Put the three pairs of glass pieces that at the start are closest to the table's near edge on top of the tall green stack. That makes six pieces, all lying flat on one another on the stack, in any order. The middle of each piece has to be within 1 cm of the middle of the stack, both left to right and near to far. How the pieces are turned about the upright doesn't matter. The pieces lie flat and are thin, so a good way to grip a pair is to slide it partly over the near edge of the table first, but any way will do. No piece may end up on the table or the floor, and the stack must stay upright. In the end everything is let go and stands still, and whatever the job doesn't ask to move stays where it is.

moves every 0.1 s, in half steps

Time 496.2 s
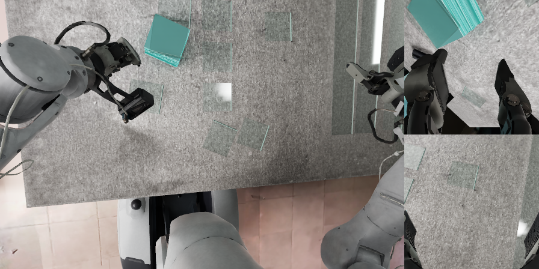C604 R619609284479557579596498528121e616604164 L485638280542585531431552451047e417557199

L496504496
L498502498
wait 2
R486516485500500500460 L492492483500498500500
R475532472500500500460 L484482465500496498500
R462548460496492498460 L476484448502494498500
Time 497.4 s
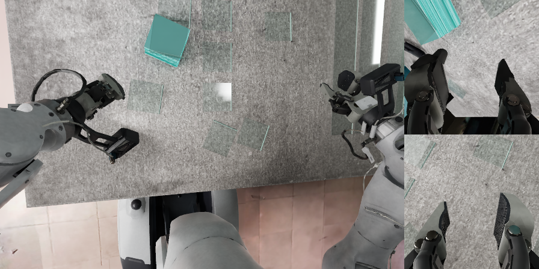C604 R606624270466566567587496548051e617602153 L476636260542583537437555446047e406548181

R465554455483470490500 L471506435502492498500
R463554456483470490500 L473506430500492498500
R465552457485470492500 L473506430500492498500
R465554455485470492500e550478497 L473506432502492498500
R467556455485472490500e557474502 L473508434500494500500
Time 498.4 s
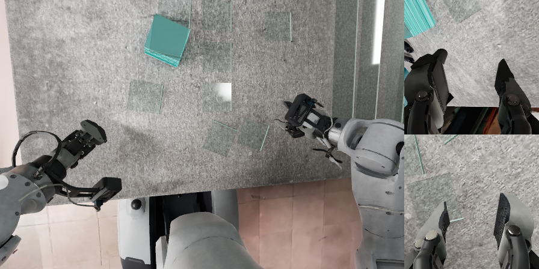C604 R588651248453585525551503586051e633595156 L467638238540582541443558442047e402533167

R476556460485470488500
R472556461485470490500
R470554467487470491500e519490546
R475550472489474493500e523486548
R490538481491482493500
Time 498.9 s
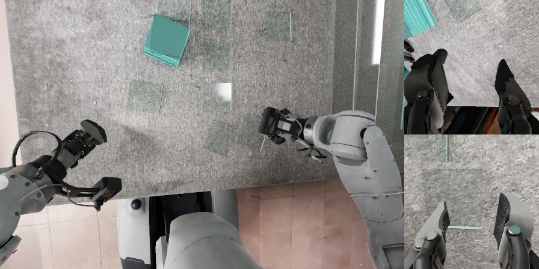C604 R581664240456590504530511595051e638592166 L467638238540582542443558442047e402533167

R493532487491486495500
R493530491493488495500e510492535
R491526491496490496500e516486537
R502516496498492496500
R502514500
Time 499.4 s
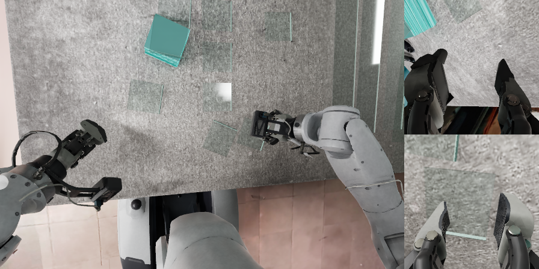C604 R580670237459591496522514597051e640591172 L467638238540581542443558442047e402533167

R500514500
R496514496e516484518
R496512496e522480522
R508514497
R506514501
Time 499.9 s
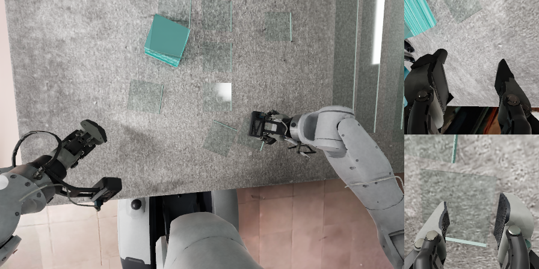C604 R579673237459591496522514597051e642589175 L467638238540581542443558442047e402533167

R502512500
R498506500e509490511
Re509490511
R504500500
hold
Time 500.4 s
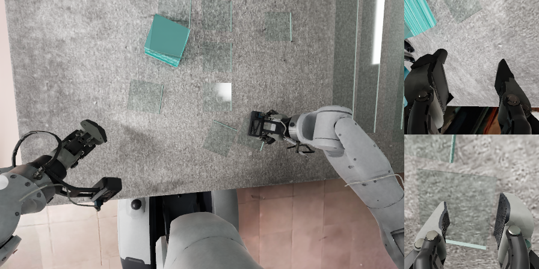C604 R579674237459591496522514597051e642588176 L467638238540581542443558442047e402533167

hold
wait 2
R502506500
R504510500
R504510498
R500506498e509490511
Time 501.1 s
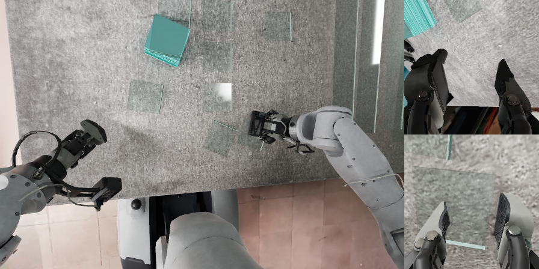C604 R580675237459591496522514597051e643588176 L467638238540581542443558442047e402533167

R500506498e512486515
R506504501
R504504502
hold
hold
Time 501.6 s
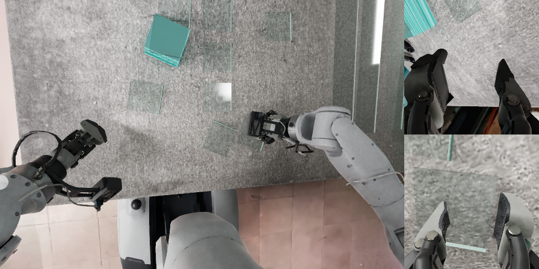C604 R580676237459591496522514597050e644586178 L467638238540581542443558442047e402533167

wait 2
R502500500
R500498498
R497498490
R496500482
R494500477e514486501
R494498477500498500500e514484503
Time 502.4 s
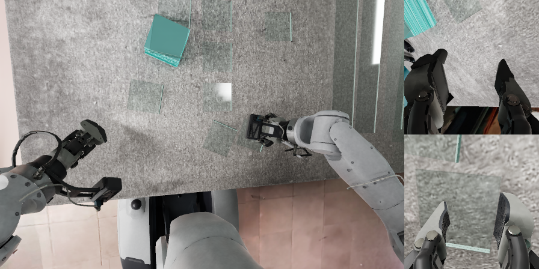C604 R579676234459591497522514597050e645585177 L467638238540581542443558442047e402533167

R493498471498494500500
R491498469500494500500
R488500461500494500500
R487500455500494500500
R487498449498492500500
